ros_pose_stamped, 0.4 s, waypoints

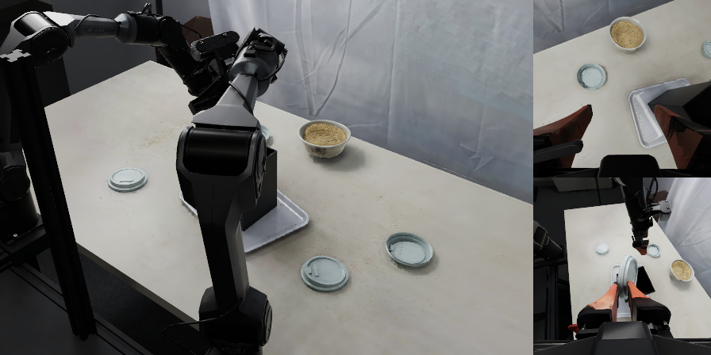R 274 -30 291, 26 63 -73, 95 -29 9, 15. L 443 137 154, 37 -34 -87, -52 -85 11, 99. Camera -454 -725 834, 63 52 -57, 63 -78 -1
right_pose: {position: {x: 0.2741, y: -0.0304, z: 0.2906}, orientation: {x: -0.738, y: -0.567, z: -0.316, w: 0.185}}
right_gripper: {position: 0.0153}
left_pose: {position: {x: 0.4428, y: 0.1372, z: 0.1537}, orientation: {x: 0.934, y: -0.246, z: 0.229, w: 0.121}}
left_gripper: {position: 0.0985}

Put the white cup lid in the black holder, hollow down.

right_pose: {position: {x: 0.2913, y: -0.0308, z: 0.2753}, orientation: {x: -0.700, y: -0.641, z: -0.298, w: 0.096}}
right_gripper: {position: 0.0116}
left_pose: {position: {x: 0.5012, y: 0.1648, z: 0.1120}, orientation: {x: 0.960, y: -0.152, z: 0.228, w: 0.051}}
left_gripper: {position: 0.0998}
